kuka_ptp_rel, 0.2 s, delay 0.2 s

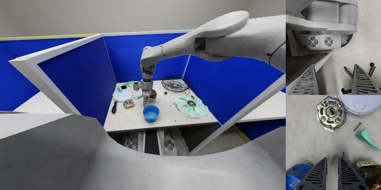R joints 14 -2 -115 -74 76 -62 29, 232 54 34, 0 6 -100, 99 -16 -1, 37. L joints 166 21 -10 -155 73 15 -65, -179 279 -78, 16 0 -99, -99 0 -16, 119. Base. Head 4 42. Camera -240 28 556, 75 7 -66, 6 -100 -3

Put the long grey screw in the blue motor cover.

R: PTP_REL {A1 0.00, A2 0.23, A3 -0.03, A4 0.44, A5 -0.04, A6 0.00, A7 0.52}
R: GRIP(21.1)
